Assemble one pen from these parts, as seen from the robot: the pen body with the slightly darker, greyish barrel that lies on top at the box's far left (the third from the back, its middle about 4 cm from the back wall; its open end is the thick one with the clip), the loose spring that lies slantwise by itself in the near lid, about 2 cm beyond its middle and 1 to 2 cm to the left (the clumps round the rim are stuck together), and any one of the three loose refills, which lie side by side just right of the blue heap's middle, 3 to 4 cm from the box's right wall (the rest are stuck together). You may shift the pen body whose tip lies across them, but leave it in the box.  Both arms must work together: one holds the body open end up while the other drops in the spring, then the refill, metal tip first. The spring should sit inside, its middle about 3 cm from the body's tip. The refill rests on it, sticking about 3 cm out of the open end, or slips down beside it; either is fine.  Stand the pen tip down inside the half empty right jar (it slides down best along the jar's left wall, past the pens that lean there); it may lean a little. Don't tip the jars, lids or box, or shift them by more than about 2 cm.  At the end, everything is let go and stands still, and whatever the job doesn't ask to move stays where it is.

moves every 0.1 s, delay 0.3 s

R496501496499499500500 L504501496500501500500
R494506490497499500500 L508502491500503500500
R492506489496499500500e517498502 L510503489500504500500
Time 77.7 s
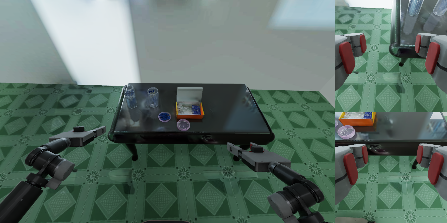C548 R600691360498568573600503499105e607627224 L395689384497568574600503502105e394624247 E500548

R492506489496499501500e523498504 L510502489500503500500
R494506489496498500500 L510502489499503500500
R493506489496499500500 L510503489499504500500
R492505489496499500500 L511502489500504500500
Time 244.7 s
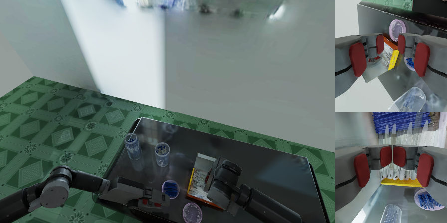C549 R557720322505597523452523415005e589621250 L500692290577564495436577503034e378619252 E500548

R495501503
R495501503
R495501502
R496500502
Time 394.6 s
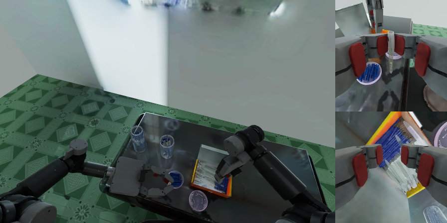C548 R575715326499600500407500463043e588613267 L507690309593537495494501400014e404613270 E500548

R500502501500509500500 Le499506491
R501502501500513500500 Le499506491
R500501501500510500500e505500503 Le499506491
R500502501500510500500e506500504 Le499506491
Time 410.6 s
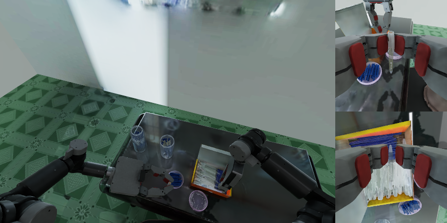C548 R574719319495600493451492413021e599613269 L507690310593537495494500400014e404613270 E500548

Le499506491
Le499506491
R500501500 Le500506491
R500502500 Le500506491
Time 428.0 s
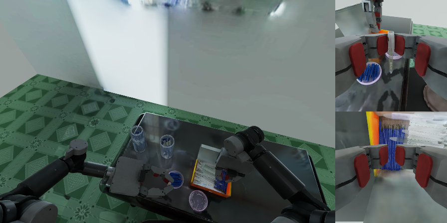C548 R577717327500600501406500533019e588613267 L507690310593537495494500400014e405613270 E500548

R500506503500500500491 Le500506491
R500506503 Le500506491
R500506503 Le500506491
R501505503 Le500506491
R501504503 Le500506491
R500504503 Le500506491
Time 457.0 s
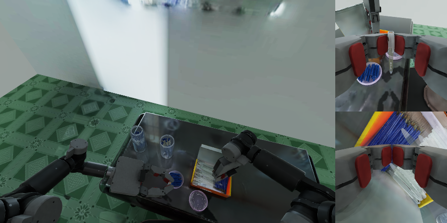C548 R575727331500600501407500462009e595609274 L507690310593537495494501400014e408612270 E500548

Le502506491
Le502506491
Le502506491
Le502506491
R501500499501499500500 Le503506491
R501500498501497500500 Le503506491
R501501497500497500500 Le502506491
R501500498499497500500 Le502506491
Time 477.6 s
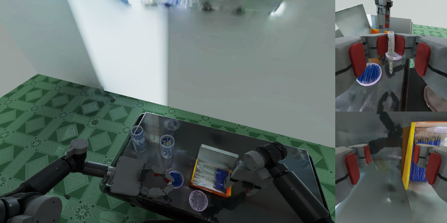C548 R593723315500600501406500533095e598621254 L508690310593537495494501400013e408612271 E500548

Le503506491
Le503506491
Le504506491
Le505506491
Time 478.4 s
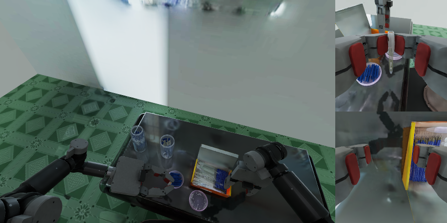C548 R593723315500600501406500533096e598621254 L508690309593537495494501400013e408612271 E500548

Le505506491
Le505506491
Le505506491
Le505506491
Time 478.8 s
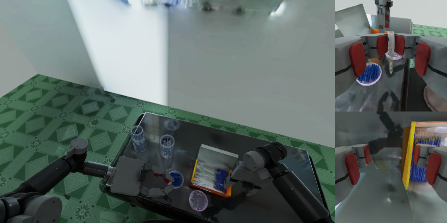C548 R593723315500600501406500533096e598621254 L508690309593537495494501400013e408612271 E500548

Le504506491
Le504506491
Le503506491
Le503506491
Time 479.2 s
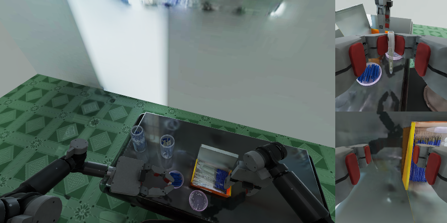C548 R593723315500600501406500533096e598621254 L507690310593537495494500400013e408612271 E500548

Le505506491
Le505506491
Le505506491
Le505506491
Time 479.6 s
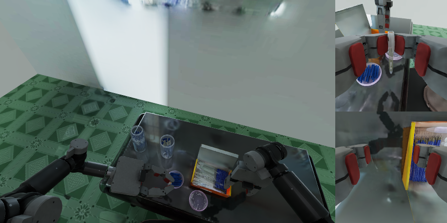C548 R593723315500600501406500533095e598621254 L508690309593537495494501400013e408612271 E500548

Le505506491
Le504506491
Le504506491
Le503506491
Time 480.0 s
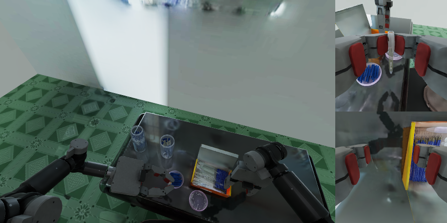C548 R593723315500600501406500533096e598621254 L508690309593537495494501400013e408612271 E500548

Le503506491
Le504506491
Le505506491
Le505506491
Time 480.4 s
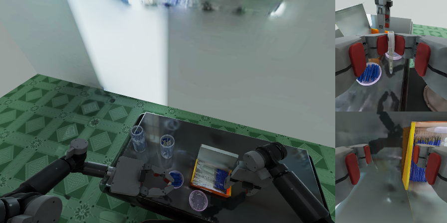C548 R593723315500600501406500533096e598621254 L508690309593537495494501400014e408612270 E500548

Le505506491
Le505506491
Le505506491
Le505506491
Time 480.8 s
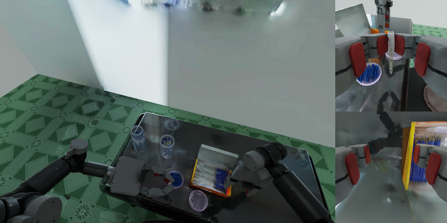C548 R593723315500600501406500533096e598621254 L508690309593537495494501400013e408612271 E500548

Le505506491
Le505506491
Le505506491
Le504506491
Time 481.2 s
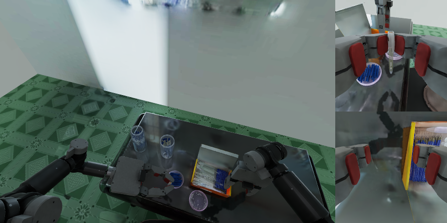C548 R593723315500600501406500533096e598621254 L507690309593537495494501400013e408612271 E500548

Le504506491
Le503506491
Le503506491
Le505506491
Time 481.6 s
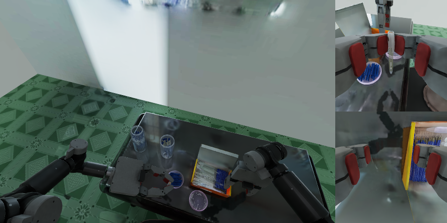C548 R593723315500600501406500533095e598621254 L507690310593537495494500400013e408612270 E500548

Le505506491
Le505506491
Le505506491
Le505506491
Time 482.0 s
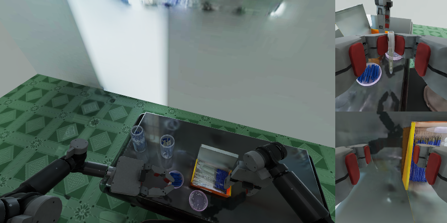C548 R593723315500600501406500533096e598621254 L508690309593537495494501400014e408612271 E500548

Le505506491
Le504506491
Le504506491
Le503506491
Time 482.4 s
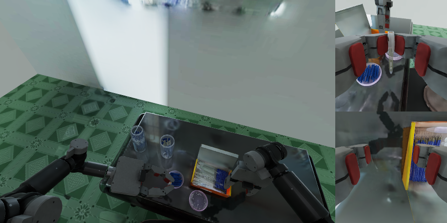C548 R593723315500600501406500533096e598621254 L508690309593537495494501400013e408612271 E500548

Le503506491
Le504506491
Le505506491
Le505506491
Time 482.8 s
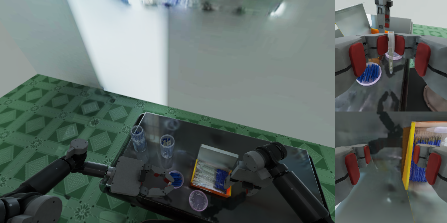C548 R593723315500600501406500533096e598621254 L508690309593537495494501400013e408612270 E500548

Le505506491
Le505506491
Le505506491
Le505506491
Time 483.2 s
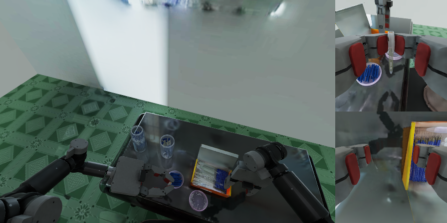C548 R593723315500600501406500533097e598621254 L508690309593537495494501400014e408612271 E500548

Le505506491
Le505506491
Le505506491
R500501502 Le503506490
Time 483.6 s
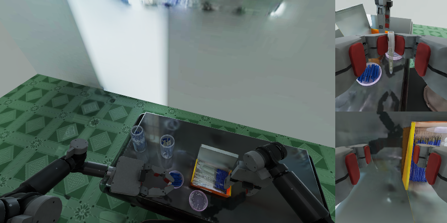C548 R593723315500600501406500533095e598621254 L508690309593537495494501400014e408612271 E500548

R499501504 Le503506490
R497500503 Le502506491
R496500501 Le502506491
R497500500 Le502506491
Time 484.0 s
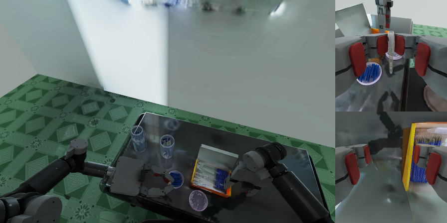C548 R593723315501600501406500533096e597621254 L507690310593537495494500400013e408612270 E500548

R497500499 Le502506491
R496501499 Le502506491
R496501499 Le502506491
R497500498 Le502506491
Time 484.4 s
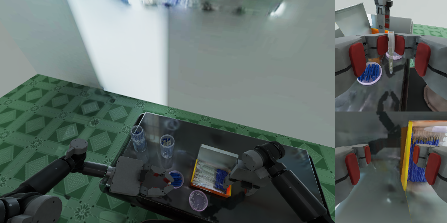C548 R592723315500600501406500533096e597620255 L507690310593537495494501400013e408612270 E500548

R497500499 Le502506491
R497500499 Le503506491
R498500499 Le503506491
R498501499 Le502506491
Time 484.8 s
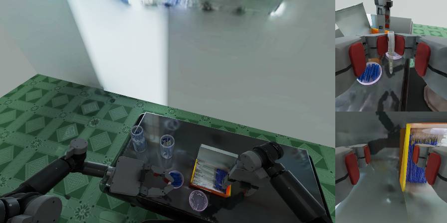C548 R591723315500600501406500533096e596621255 L507690310593537495494501400013e408612270 E500548

R498501499 Le502506491
R497500499 Le502506491
R497500499 Le502506491
R498500499 Le502506491
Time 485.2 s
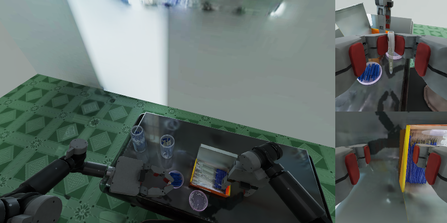C548 R590724314500600500406500533096e596621254 L507690310593537495494501400013e408612270 E500548

R498500499 Le502506491
R498501499 Le502506491
R498501499 Le502506491
R498500499 Le502506491
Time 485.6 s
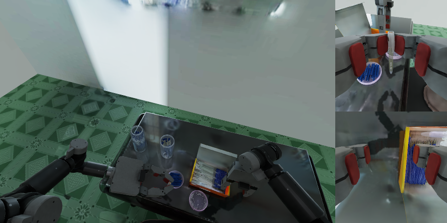C548 R589723314500600501406500533096e595621254 L507690310593537495494501400013e408612270 E500548

R498500499 Le502506491
Le502506491
Le503506491
Le503506491
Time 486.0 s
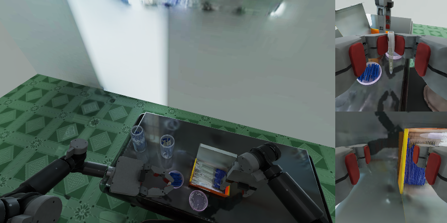C548 R588723314500600501406500533096e595621254 L507690309593537495494501400013e408612270 E500548

Le502506491
Le502506491
Le502506491
R498499501 Le503506491
R496498502 Le503506491
R496486503504501496500 Le502506491
R497474506508502491500 Le502506491
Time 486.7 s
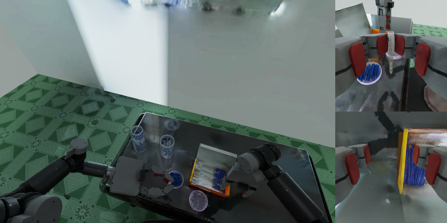C548 R587723314500600500406500533096e594621253 L507690310593537495494501400013e408612270 E500548

R492483507508499493500 Le502506491
R491495509506497495500 Le503506491
R491498510506497496500 Le503506491
R490498510506497496500 Le502506491
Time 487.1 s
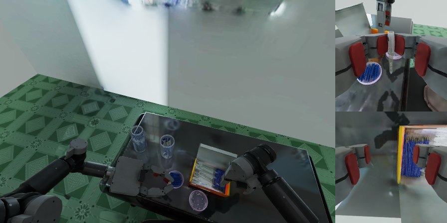C548 R585716317509599510406505534096e590622250 L507690310593537495494501400013e408612270 E500548

R492498508505498496500 Le502506491
R492498508505498496500 Le502506491
R493499507504497496500e503502499 Le502506491
R494499506504497496500e505501501 Le502506491
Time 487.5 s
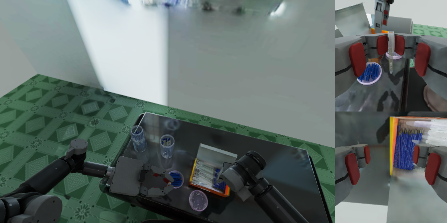C548 R583715321514597517406508532096e587623247 L507690310593537495494500400013e408612270 E500548

R495498507504498497500 Le503506491
R496499506503499498500 Le503506491
R496499505503499498500 Le502506491
R496499504503499498500 Le502506491
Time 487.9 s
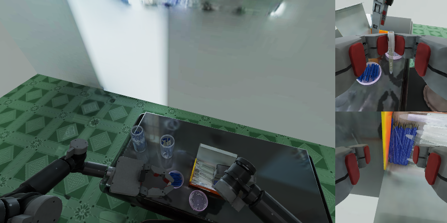C548 R579714324519595524405511529096e587623246 L507690309593537495494500400013e408612270 E500548

R496499504502498498500 Le502506491
R497499504502498498500 Le502506491
R498500503 Le503506491
R498500502502500499500e505500504 Le503506491
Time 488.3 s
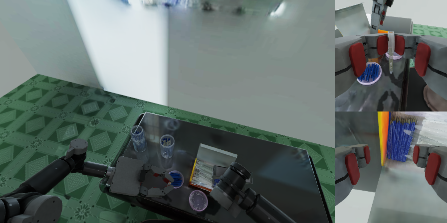C548 R578714326522593529405514528096e586623245 L507690309593537495494500400013e408612270 E500548

R498499503502499498500e505501504 Le502506491
R499500503 Le502506491
R498500503501499499500 Le502506491
R498499502502500499500 Le503506491
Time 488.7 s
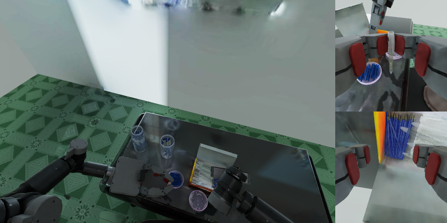C548 R577713327523592532405514528096e587623245 L507690310593537495494500400013e408612270 E500548

R498500502 Le503506491
R498500501501499499500 Le502506491
R499499502 Le502506491
R499500502501500499500 Le502506491
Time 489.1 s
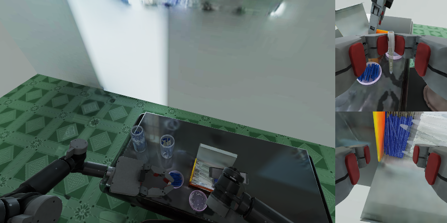C548 R576713328525591534405516527096e587623246 L507690310593537495494500400013e408612270 E500548

R499500502 Le502506491
Le503506491
R500501500 Le503506491
R500502500 Le502506491
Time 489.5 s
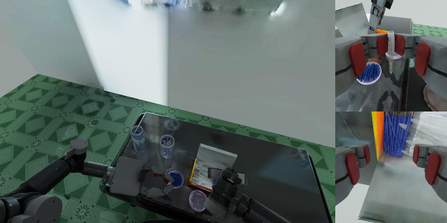C548 R576713329526590535405517527096e586623246 L507690309593537495494500400013e408612270 E500548

R500503500 Le502506491
R500503500 Le502506491
R500502500 Le502506491
Le503506491
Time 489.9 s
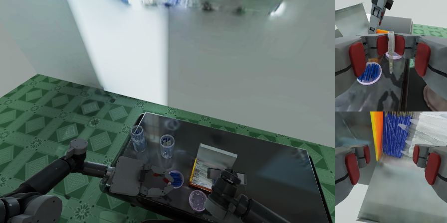C548 R575714329526590535405517526096e586623246 L507690310593537495494500400013e408612270 E500548

Le503506491
Le502506491
Le502506491
Le502506491
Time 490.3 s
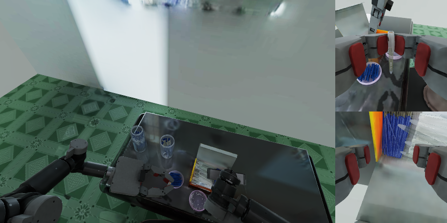C548 R575714329526590535405517526096e586623246 L507690310593537495494500400013e408612270 E500548

Le502506491
R500502500 Le503506491
R500503500 Le503506491
R501502500 Le502506491
R501502500 Le502506491
Le503506491
hold
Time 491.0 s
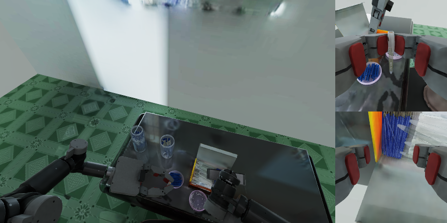C548 R575715329526590535405517526096e586623246 L507690310593537495494500400013e408612270 E500548

hold
R500499500
R500498499
hold
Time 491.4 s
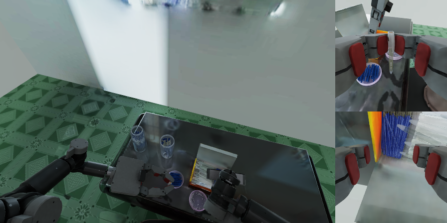C548 R575715329525590535405517526096e586623246 L508690309593537495494501400013e408612271 E500548

hold
Le504505491
Le504505491
Le503506491
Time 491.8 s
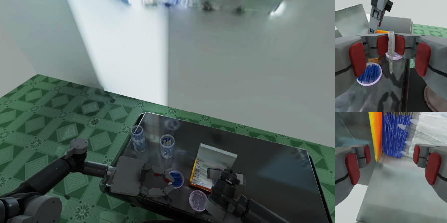C548 R575715329526590535405516527096e586623246 L507690310593537495494501400013e408612271 E500548

Le503506491
Le503506491
Le504505491
Le504505491
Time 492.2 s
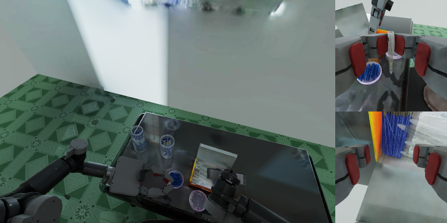C548 R575714329526590535405516527096e586623246 L507690310593537495494501400013e408612270 E500548

Le504505491
Le503506491
Le503506491
Le503506491
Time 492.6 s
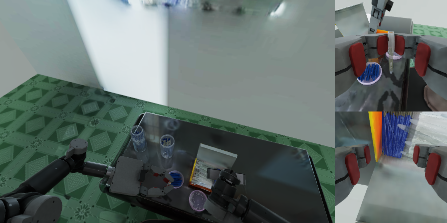C548 R575714329526590535405517527096e586623246 L507690310593537495494500400013e408612270 E500548

Le504506491
Le504505491
Le504505491
Le503506491
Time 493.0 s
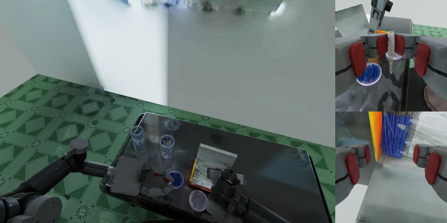C548 R575714329526590535405517527096e586623246 L507690310593537495494501400013e408612271 E500548

Le503506491
Le502506491
Le504506491
Le503505491
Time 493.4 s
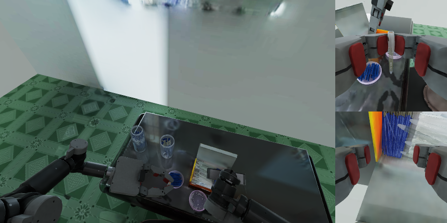C548 R575714329526590535405517527096e586623246 L507690310593537495494501400013e408612270 E500548

Le504505491
Le503506491
Le504506491
Le503506491
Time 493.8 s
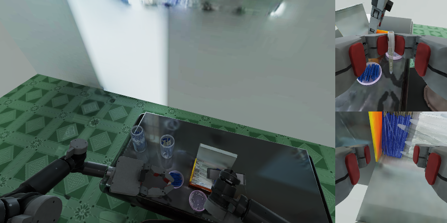C548 R575714329526590535405517527096e586623246 L507690310593537495494501400013e408612270 E500548

Le504506491
Le503506491
Le504505491
Le503506491
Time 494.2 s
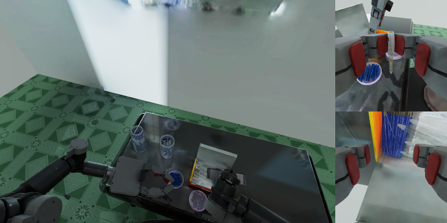C548 R575714329526590535405517527096e586623246 L507690310593537495494501400013e408612270 E500548

Le504506491
Le503506491
Le504506491
Le503506491
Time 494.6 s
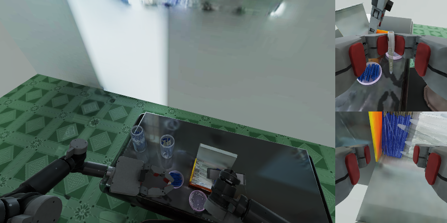C548 R575714329526590535405517527096e586623246 L507690310593537495494501400013e408612270 E500548

Le502506491
Le502506491
R500501500 Le503506491
R500502500 Le503506491
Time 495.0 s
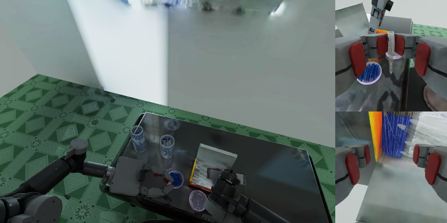C548 R575714329526590535405517527096e586623246 L507690310593537495494500400013e408612270 E500548

R500503500 Le504506491
R500503500 Le503506491
R500500500
R500500500
hold
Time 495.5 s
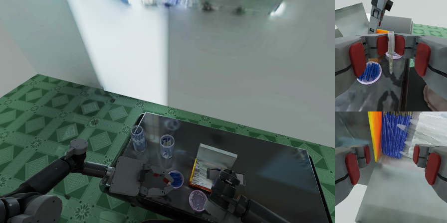C548 R575715329526590536405517526096e586623246 L507691310593538495494500400013e408612270 E500548

hold
R501500499 Le503506491
R502500499 Le503506491
Le504506491
R501501499 Le505506491
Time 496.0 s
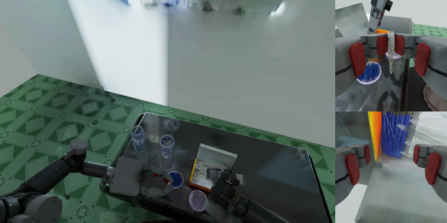C548 R575715330526590536405517526096e586623246 L507690309593537495494500400013e408612270 E500548

R502500499 Le505506491
R502500499 Le505506491
R502500499 Le505506491
R502501498 Le505506491
